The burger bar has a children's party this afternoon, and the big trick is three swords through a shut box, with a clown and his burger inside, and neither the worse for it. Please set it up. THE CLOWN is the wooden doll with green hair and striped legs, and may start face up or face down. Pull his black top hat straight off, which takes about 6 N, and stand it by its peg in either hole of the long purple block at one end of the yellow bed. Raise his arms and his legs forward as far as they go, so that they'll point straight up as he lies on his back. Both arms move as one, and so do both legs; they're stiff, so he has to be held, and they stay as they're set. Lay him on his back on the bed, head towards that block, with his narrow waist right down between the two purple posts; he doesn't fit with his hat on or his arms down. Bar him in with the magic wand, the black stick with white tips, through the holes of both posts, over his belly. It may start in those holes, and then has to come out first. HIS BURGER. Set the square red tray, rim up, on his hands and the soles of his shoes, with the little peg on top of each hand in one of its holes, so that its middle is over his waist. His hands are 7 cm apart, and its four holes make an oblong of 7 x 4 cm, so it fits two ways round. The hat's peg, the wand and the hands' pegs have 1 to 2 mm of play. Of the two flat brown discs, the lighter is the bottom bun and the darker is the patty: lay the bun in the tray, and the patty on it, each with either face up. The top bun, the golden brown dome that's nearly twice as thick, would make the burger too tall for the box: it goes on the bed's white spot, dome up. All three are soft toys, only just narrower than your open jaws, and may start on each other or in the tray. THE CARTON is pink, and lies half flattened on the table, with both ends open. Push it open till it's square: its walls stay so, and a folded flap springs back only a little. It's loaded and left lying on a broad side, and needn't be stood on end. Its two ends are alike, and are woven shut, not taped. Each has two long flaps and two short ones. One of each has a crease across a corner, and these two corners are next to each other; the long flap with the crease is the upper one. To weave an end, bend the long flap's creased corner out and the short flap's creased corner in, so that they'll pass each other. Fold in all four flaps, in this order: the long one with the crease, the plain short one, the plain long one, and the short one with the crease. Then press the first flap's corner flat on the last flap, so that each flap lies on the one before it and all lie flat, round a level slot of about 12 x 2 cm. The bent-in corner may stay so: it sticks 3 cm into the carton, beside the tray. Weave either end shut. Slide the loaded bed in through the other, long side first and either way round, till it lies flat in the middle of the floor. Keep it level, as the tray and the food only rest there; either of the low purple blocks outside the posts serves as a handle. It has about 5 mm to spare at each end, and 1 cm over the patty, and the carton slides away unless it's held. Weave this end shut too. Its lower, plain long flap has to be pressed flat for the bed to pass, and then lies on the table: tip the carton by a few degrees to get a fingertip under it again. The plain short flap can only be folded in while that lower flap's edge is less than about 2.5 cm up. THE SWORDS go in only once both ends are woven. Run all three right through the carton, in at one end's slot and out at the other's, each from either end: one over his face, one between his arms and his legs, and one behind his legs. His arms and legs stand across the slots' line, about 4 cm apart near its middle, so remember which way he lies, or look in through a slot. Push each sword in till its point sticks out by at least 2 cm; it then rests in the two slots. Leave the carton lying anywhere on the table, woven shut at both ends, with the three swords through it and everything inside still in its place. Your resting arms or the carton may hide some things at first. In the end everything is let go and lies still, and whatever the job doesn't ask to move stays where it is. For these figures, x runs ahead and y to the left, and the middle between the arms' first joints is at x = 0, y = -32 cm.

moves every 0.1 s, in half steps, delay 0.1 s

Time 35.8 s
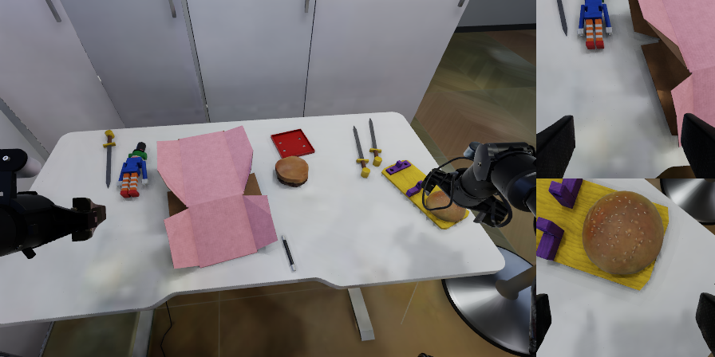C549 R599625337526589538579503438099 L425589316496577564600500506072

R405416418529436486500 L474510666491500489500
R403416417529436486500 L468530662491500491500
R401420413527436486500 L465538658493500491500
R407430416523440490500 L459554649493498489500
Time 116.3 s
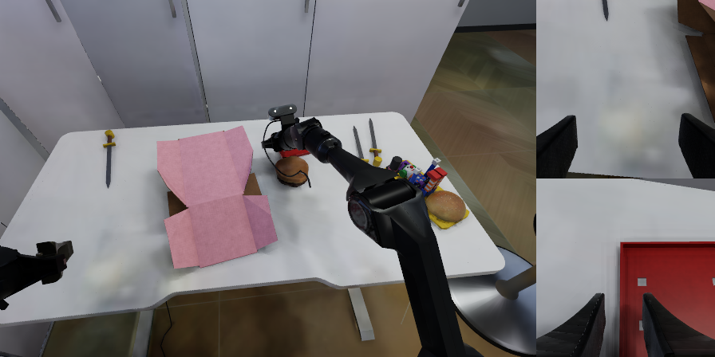C549 R507644411477570568595501532025 L411600299485570570598501520069

R493528511
R498524506
R498522504
R498520504
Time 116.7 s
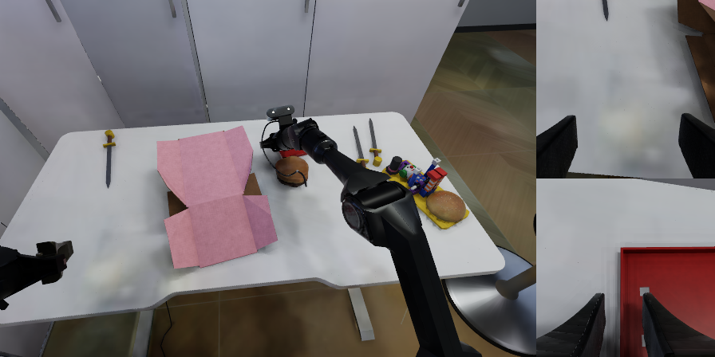C549 R506647413477570568595501532025 L411600299485570570598501520069

R498520506
R499522506
R499522506
R499522506
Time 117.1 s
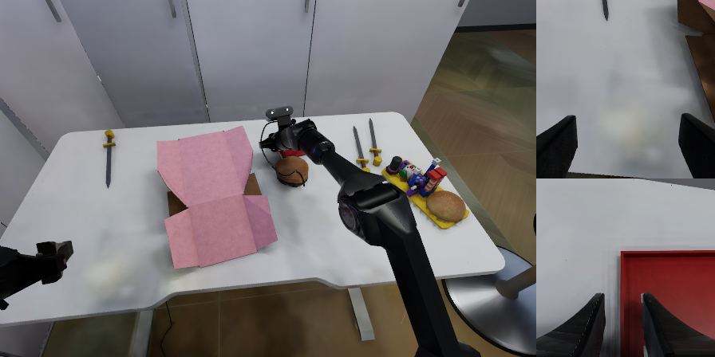C549 R505649415477570568595501532025 L411600299485570570598501520069

R500518502
R500514498
R501510494
R501510494
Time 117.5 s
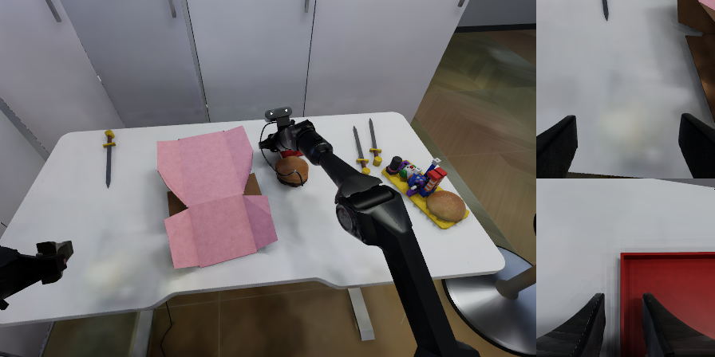C549 R505650416477570568595500532025 L411600299485570570598501520069

R501510494
R501510494
R501508494
R500506496
hold
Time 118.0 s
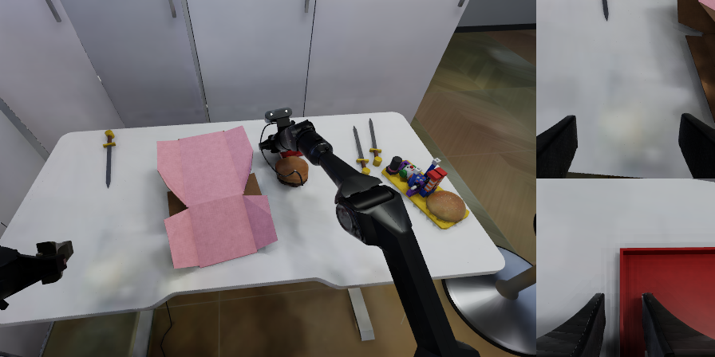C549 R505651416478571567595500531025 L411600299485570570598501520069

hold
R500502500500500500475
R500500500500500500475
R500500500500500500488
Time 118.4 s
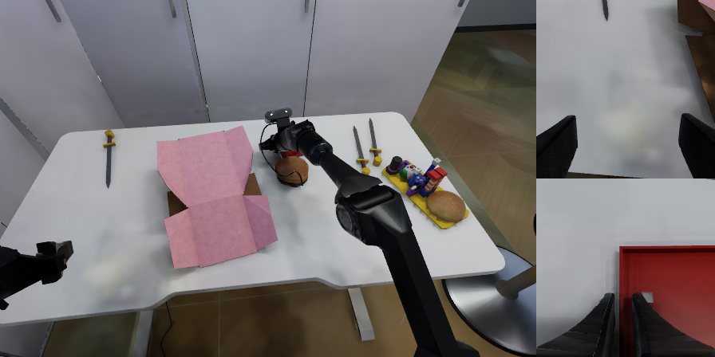C549 R505651415478571567595500531002 L411600299485570570598501520069

hold
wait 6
R502478500
R502456500
R516440501
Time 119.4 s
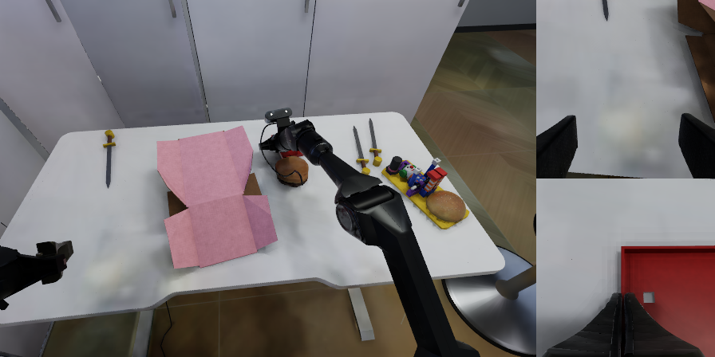C549 R505650415478572566595500531002 L411600299485570570598501520069

R526426504500500500498
R568430506496502498498
R606434509494504496498
R642440506492504495498
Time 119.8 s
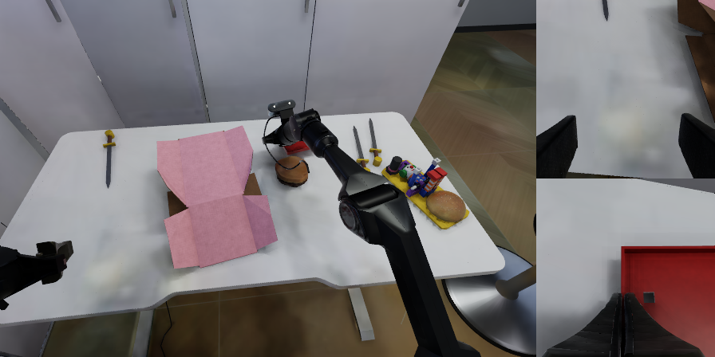C549 R512643415480575563595498532002 L411600299485570570598501520069

R656444501490502495498
R660448487488500495498
R656450477488498497498
R650448465490494499498
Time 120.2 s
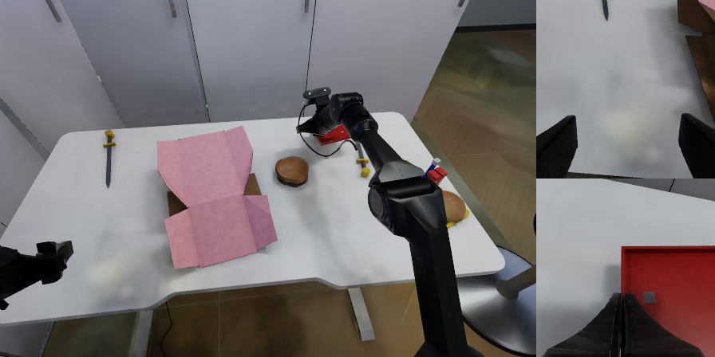C549 R539636415484580558595496531002 L411600299485570570598501520069

R644444456492492501498
R641444446494490503498
R638446437496488506498
R634452429498486506498
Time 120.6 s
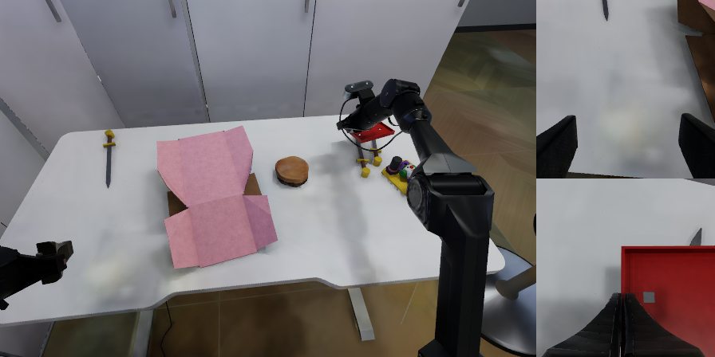C549 R563629407481583553594499535002 L411600299485570570598501520069

R633458423501486508498
R628464416505486508498
R624466410507486511498
R616466405515486511498
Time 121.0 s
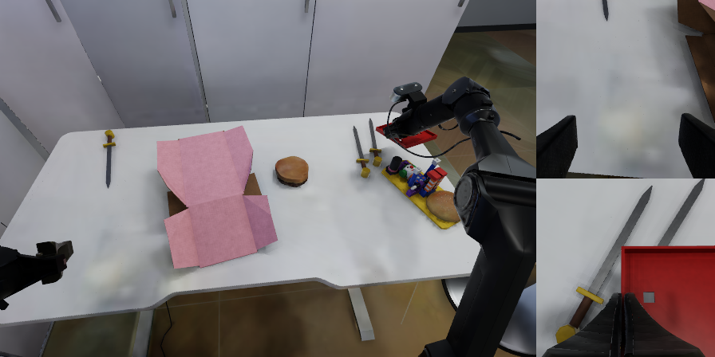C549 R586625394475582551591502542002 L411600299485570570598501520069

R609464399519488512498
R590462407523490508498
R575460416526492506498
R545478442522494506498
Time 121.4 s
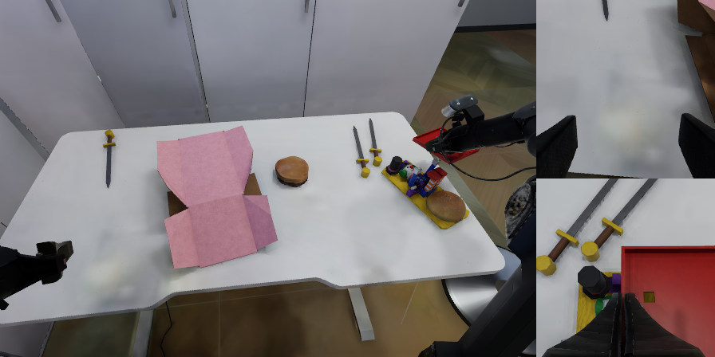C549 R605621378469576557589501546002 L411600299485570570598501520069

R523496464516496505498
R505500484510498505498
R496494496508500503498
R494486499506500502498
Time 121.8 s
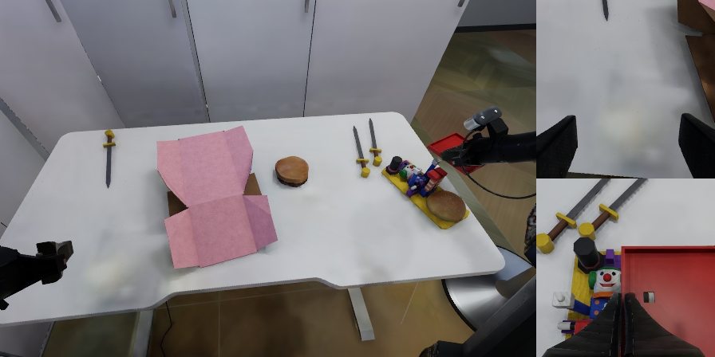C549 R608622373466573560588501548002 L411600299485570570598501520069

R496484500506502502498
R498484502506502502498
R498484502506502502498
R500488502
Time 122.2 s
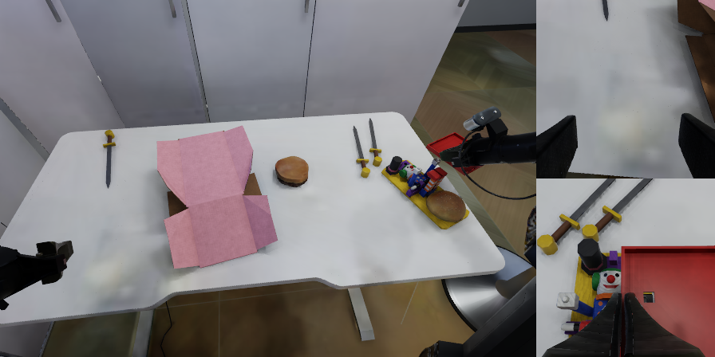C549 R607622373466572560587501549002 L411600299485570570598501520069

R502494500
hold
hold
hold
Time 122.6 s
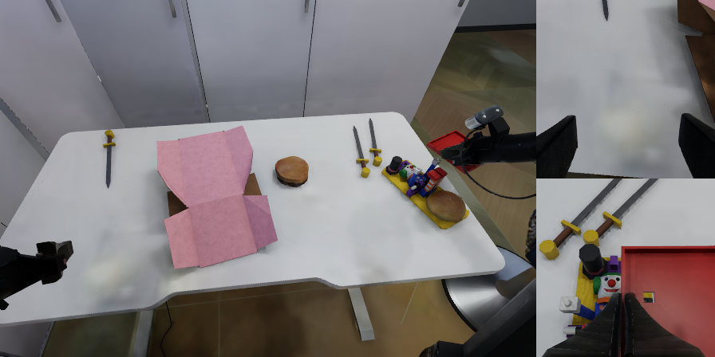C549 R607620373466571562588501548002 L411600299485570570598501520069

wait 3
R483502493
R465506483498500498498
R450508480496500498498
R444508479
R443508481
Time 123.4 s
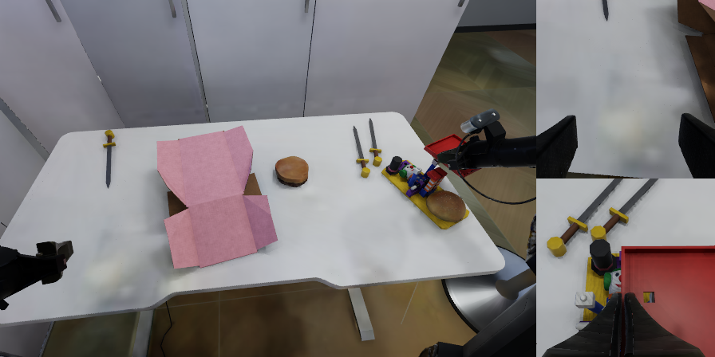C549 R602621370467572561588501547002 L411600299485570570598501520069

R451508482496500498498
R459506486
R474502494
R480506494
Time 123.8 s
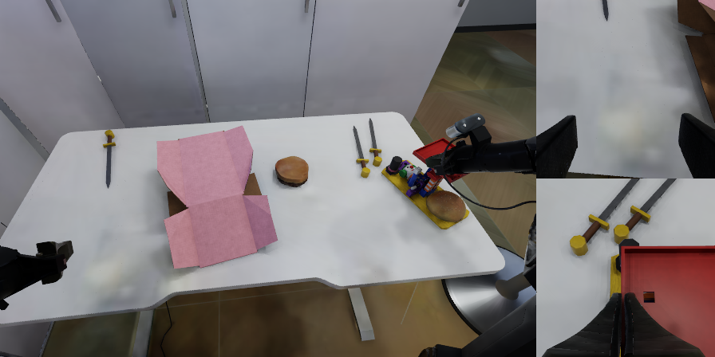C549 R595622367468572561588500547002 L411600299485570570598501520069

R480510494
R478510494
R480508496
R484510499
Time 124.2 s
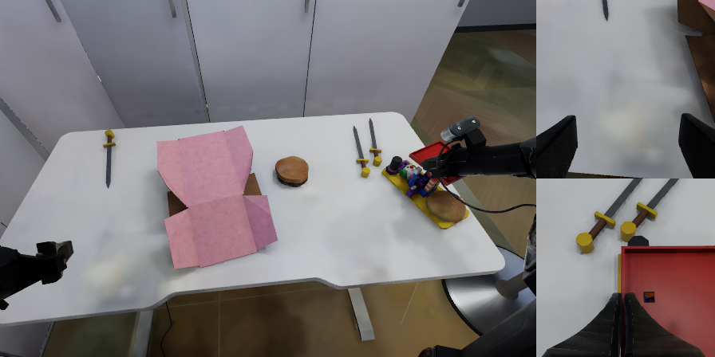C549 R593623366468573561589500546002 L411600299485570570598501520069

R490514499
R492516501
R494510501
R494506503
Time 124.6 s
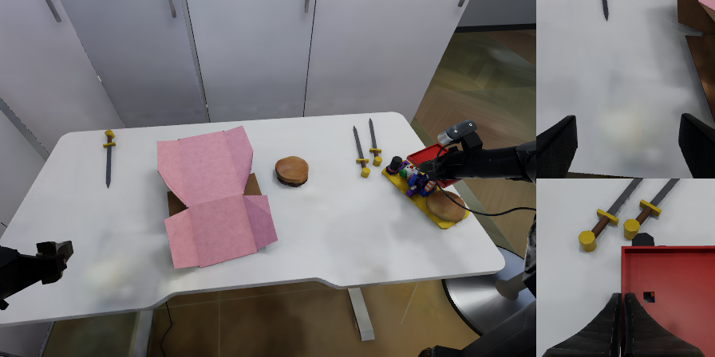C549 R593624365468573561589500546002 L411600299485570570598501520069

R494506501
R492506501
R492506501
R492504501
R494504501
R496504502
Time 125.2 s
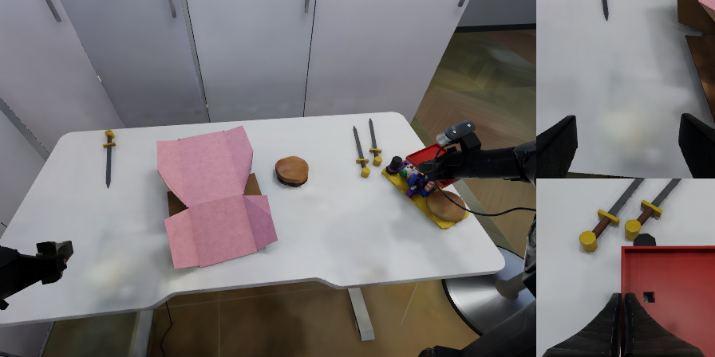C549 R592625366468573561589500546002 L411600299485570570598501520069

hold
hold
R502506500
R502510500
R502514500
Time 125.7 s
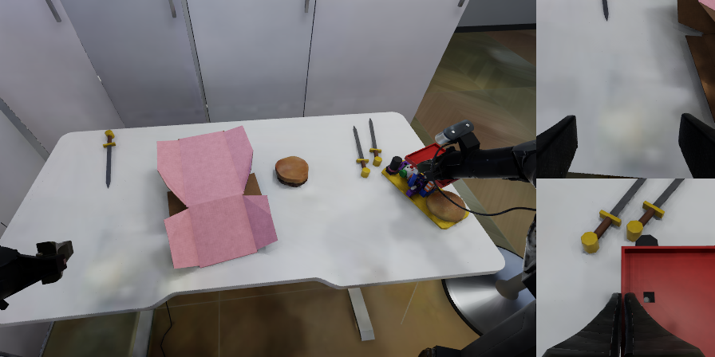C549 R591625366468573561588500547002 L411600299485570570598501520069

R502516500
R502518500
R502518500
R502512500
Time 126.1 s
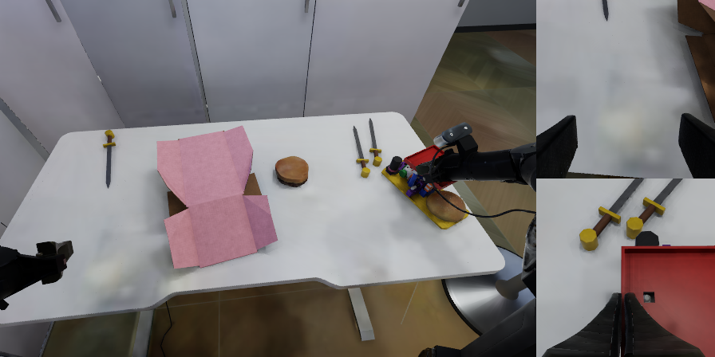C549 R592627366468573561588500547002 L411600299485570570598501520069

R500508500
R500504500
R500504500
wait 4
R500502500498500502514
R500502500498500500512
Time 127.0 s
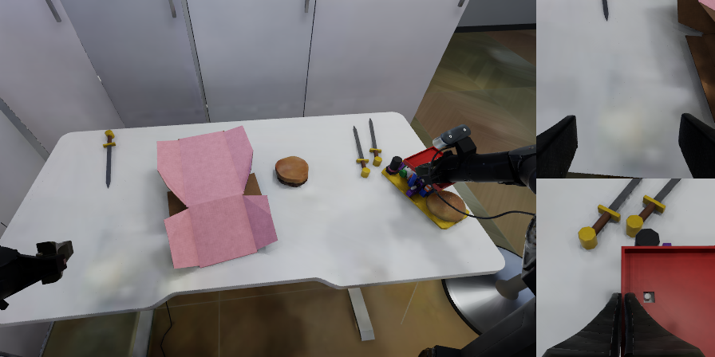C549 R592628366468573561588500547005 L411600299485570570598501520069

R500502500498500500508
hold
hold
hold
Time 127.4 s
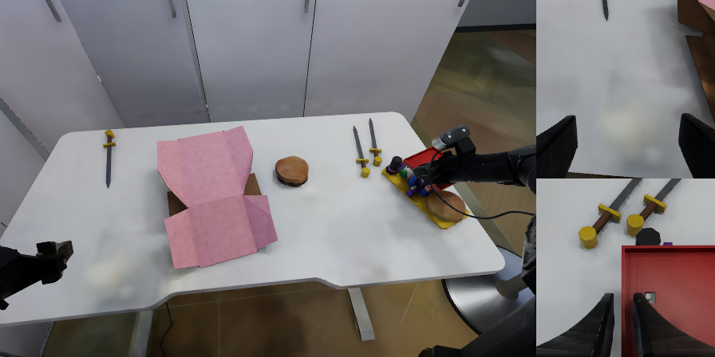C549 R591628366468573560588501547013 L411600299485570570598501520069

hold
hold
hold
hold
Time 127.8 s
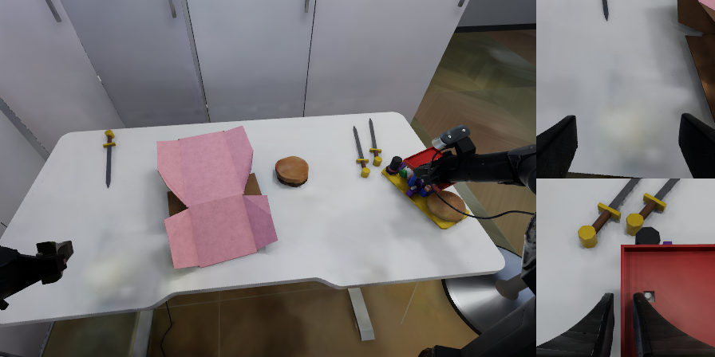C549 R592628366468573560588500547013 L411600299485570570598501520069

hold
hold
R500484500500500500540
R500468498500500500540
R505450490500500500540
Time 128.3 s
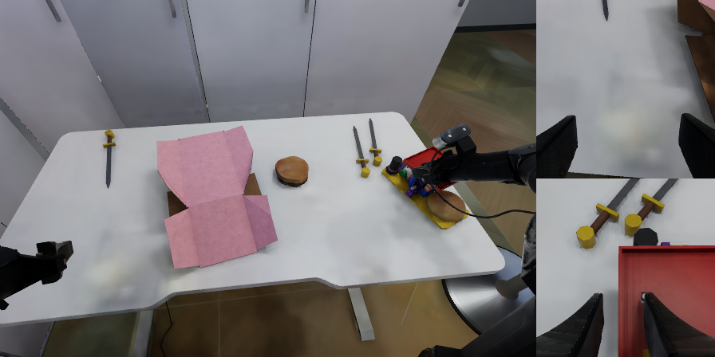C549 R592627366469573560589500546037 L411600299485570570598501520069

R504438478500498502540
R462442497494492501540
R426452520486488501523
R384466540482486498508
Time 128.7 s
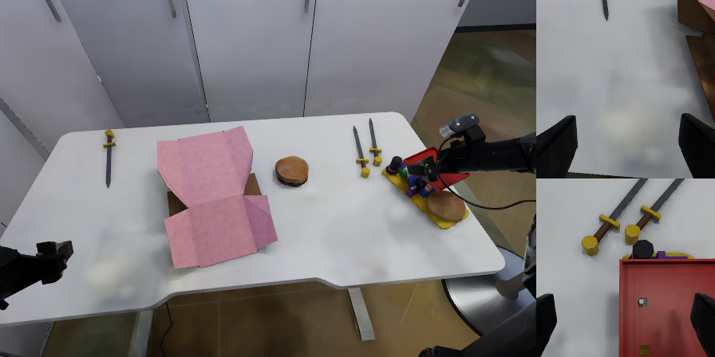C549 R591620367468574559588500547095 L411600299485570570598501520069

R358478546478486496500
R350496543478490494500
R352506540481492492500
R355522534485494493500
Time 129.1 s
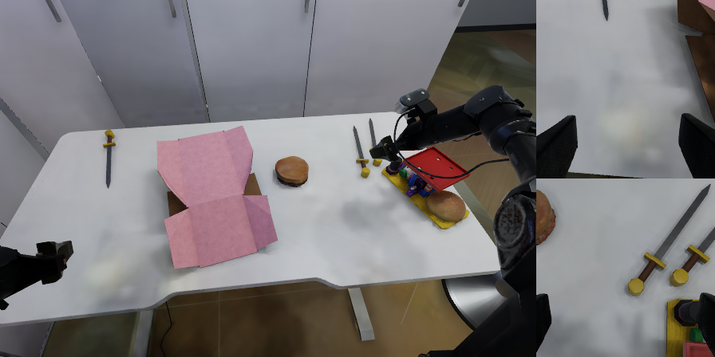C549 R567616375466581548584502555099 L411600299485570570598501520069

R355532530487496493500
R358542522491496493500
R360544520497498492500
R376538514501498494500
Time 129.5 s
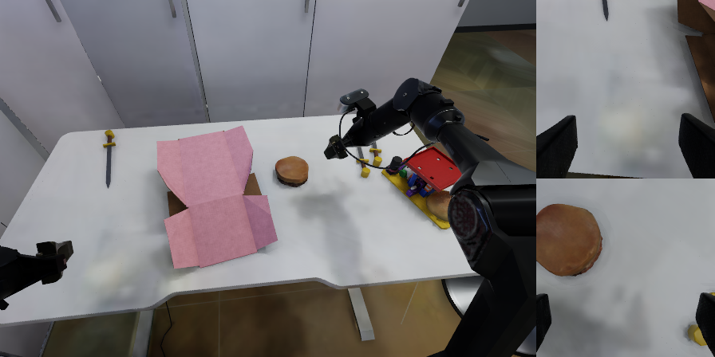C549 R539623379468586539581504559099 L411600299485570570598501520069

R389530511502498494500
R415520507
R439512507506500499500
R469504505
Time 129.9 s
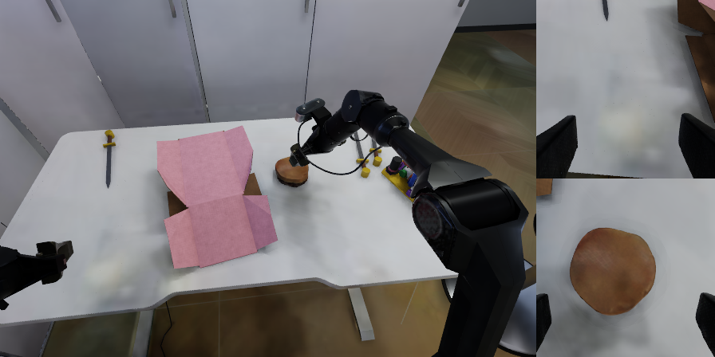C549 R523628379469587537579502561099 L411600299485570570598501520069

R489498507
R501498506
R504498504
R504498504
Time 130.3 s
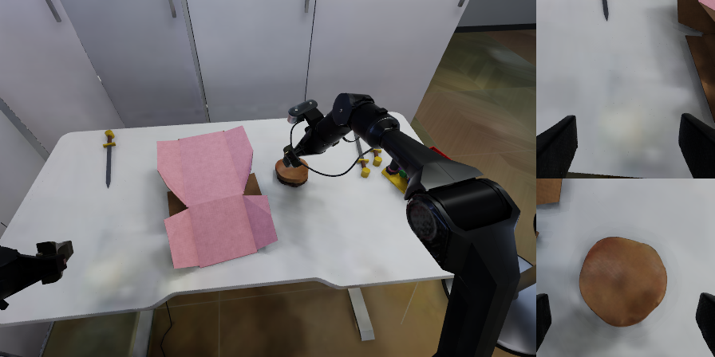C549 R520628380469587539579501561099 L411600299485570570598501520069

R504498504
R504500502
hold
hold
hold
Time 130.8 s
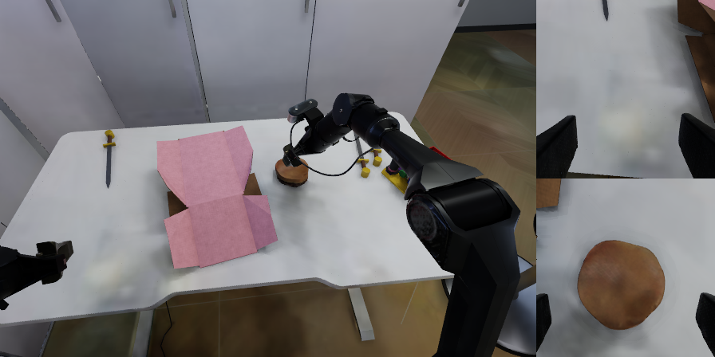C549 R520628380469586540580501561099 L411600299485570570598501520069

hold
hold
hold
hold
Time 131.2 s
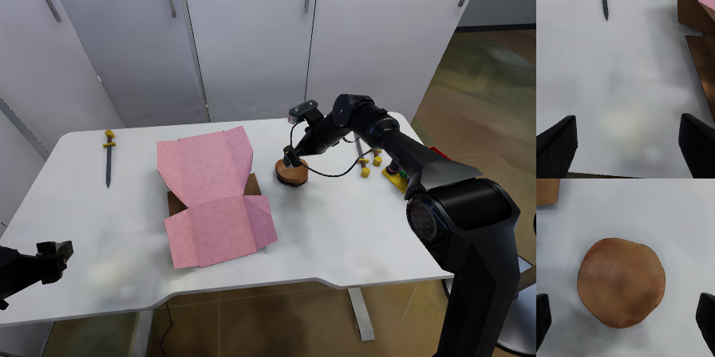C549 R520628380469587539580501560099 L411600299485570570598501520069

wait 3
R499522494500512500500
R497546488500524500500
R493566483500534500500
R488570481500536502500
R487560487502526502500
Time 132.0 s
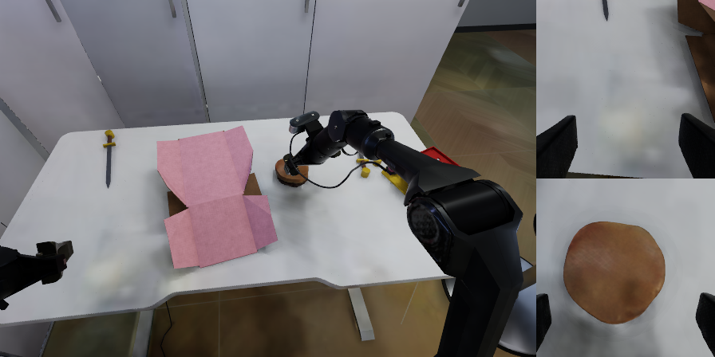C549 R521638378477587543589500546099 L411600299485570570598501520069

R489548493502518502500
R487536507502508500500
R485532517
R484526523
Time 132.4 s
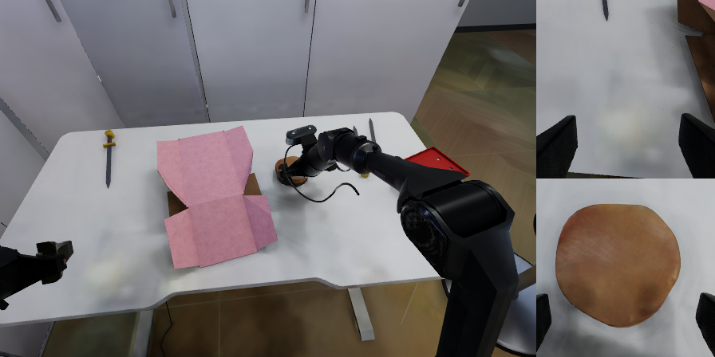C549 R520644377480587546592500539099 L411600299485570570598501520069

R482514527
R482504527
R485502517
R487506511
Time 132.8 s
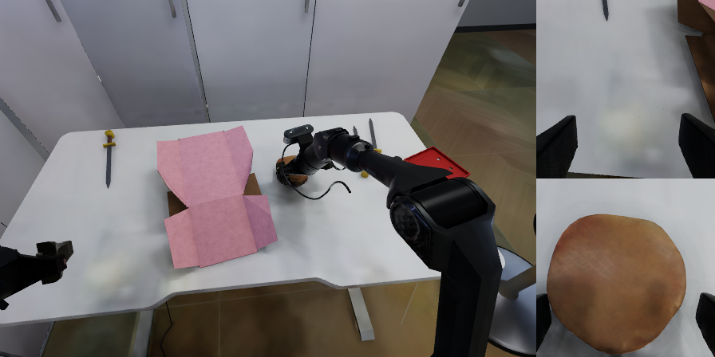C549 R519646382480586547592500538099 L411600299485570570598501520069

R487508511
R487510513
R487510513
R487508509
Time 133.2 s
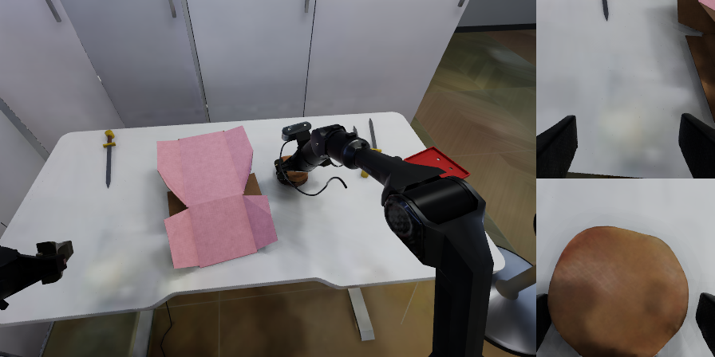C549 R518646384480586547592500538099 L411600299485570570598501520069

R490508503
R492508497
R492508495
R492508495
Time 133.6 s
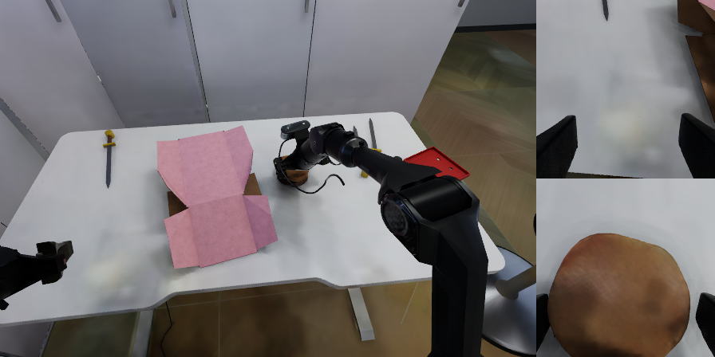C549 R517646385480586547592500538099 L411600299485570570598501520069

R492508495
R494506496
R496504498
hold
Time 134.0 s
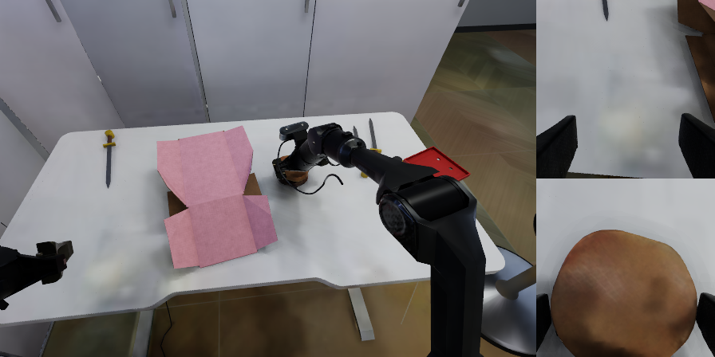C549 R517647385481587546592500539099 L411600299485570570598501520069

hold
R500500500500500500495
R500500500500500500495
R500500500500500500492
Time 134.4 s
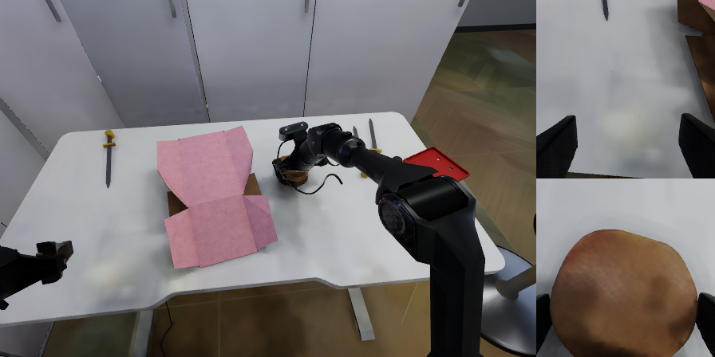C549 R517647385481587545592500539096 L411600299485570570598501520069

R500500500500500500492
R500500500500500500492
R500500500500500500492
R500500500500500500492
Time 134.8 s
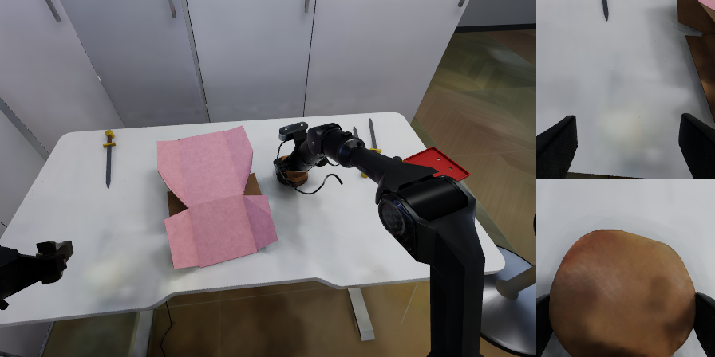C549 R517647385481587545592500539091 L411600299485570570598501520069

R500500500500500500495
R500498500500500500506
hold
hold
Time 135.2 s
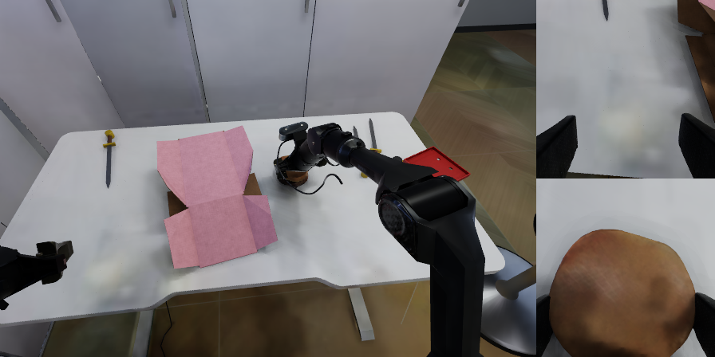C549 R517647385481587545592500539090 L411600299485570570598501520069

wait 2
R500478500
R500456500
R516440503502504500500
R534428507502506502500
R569426512504514502500
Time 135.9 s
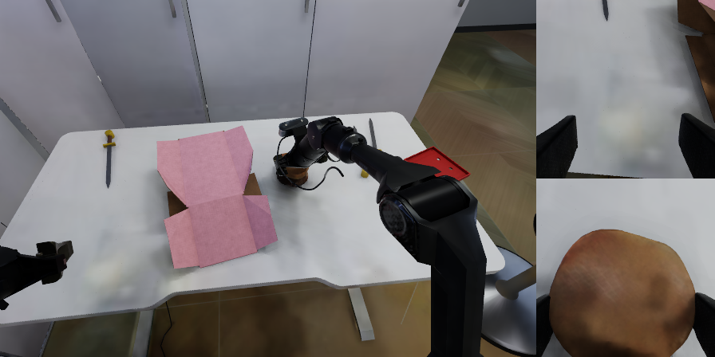C549 R517641385481588544592500539090 L411600299485570570598501520069

R607428519504522500500
R635428517502530500500
R647426513502532500500
R652426501502534500500
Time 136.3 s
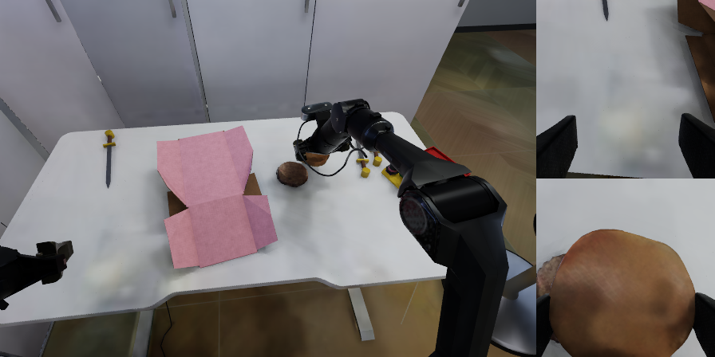C549 R536631388487588547597500526090 L411600299485570570598501520069

R655428493504534500500
R656438483504534500500
R657450475502534500500
R658468463500536500500
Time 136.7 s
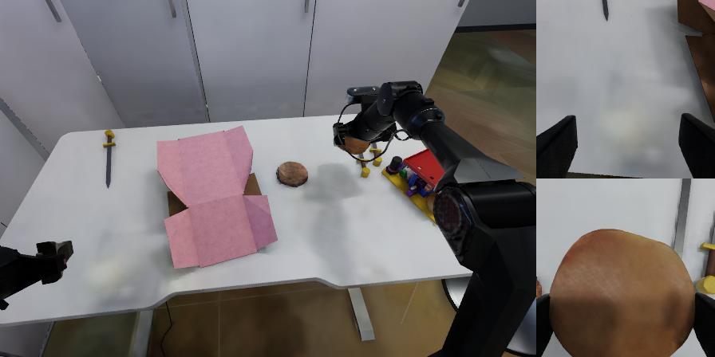C549 R558622387495587550600500509090 L411600299485570570598501520069

R658480455498536500500
R655490447498536500500
R654496441500536500500
R634500439500534500500
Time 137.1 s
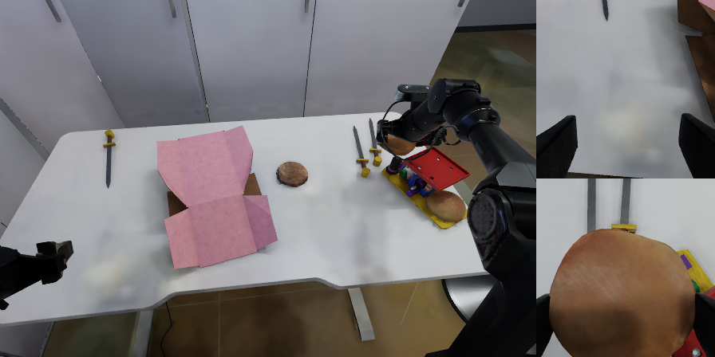C549 R586619379507587548599500486091 L411600299485570570598501520069

R617500442502530500500
R586496455504524500500
R567494464506518499500
R538492479506510499500
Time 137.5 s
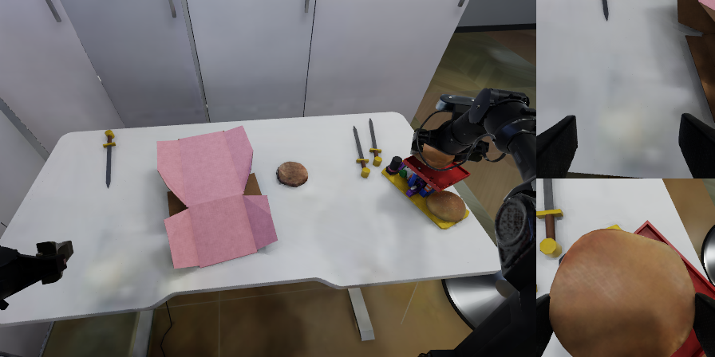C549 R602620371514588545596500471091 L411600299485570570598501520069

R519492492506504499500
R508492499
R506492501
R506494499
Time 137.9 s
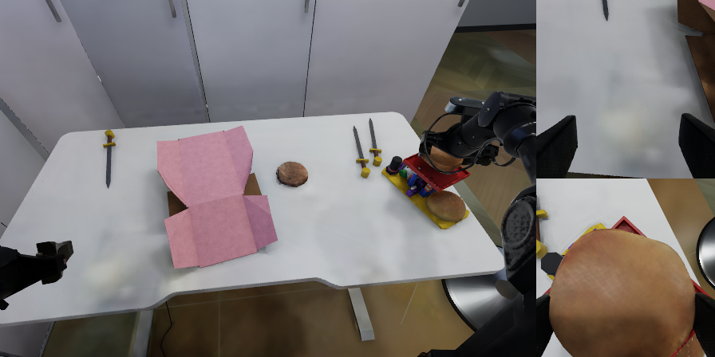C549 R604620370515588546595500470091 L411600299485570570598501520069

R506492499
R504494500
R502496500
hold
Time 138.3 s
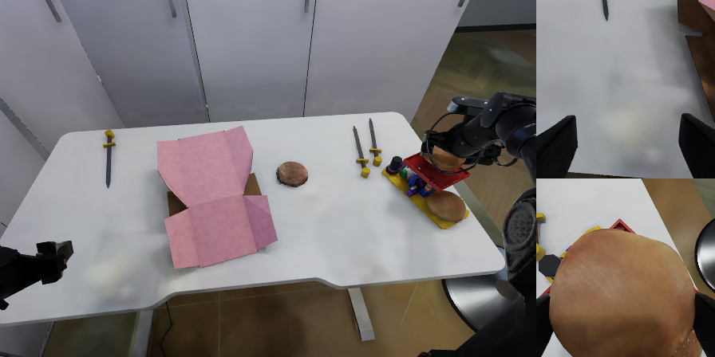C549 R605619370516587547595500469091 L411600299485570570598501520069

R500514500
R498524500
R498530502
R500524502
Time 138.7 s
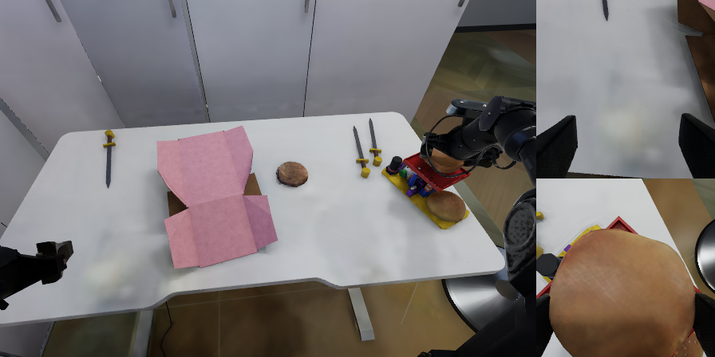C549 R605621369516587547595500469091 L411600299485570570598501520069

R500520502
R498520502
R498522502
R498524502
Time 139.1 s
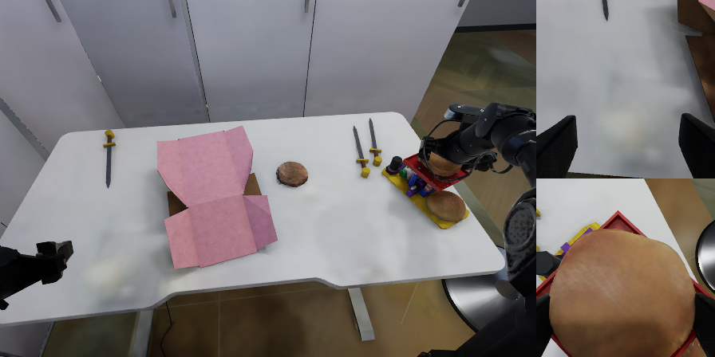C549 R605623369516586548595500469091 L411600299485570570598501520069

R498524504
R498524504
R498520504
R498518502
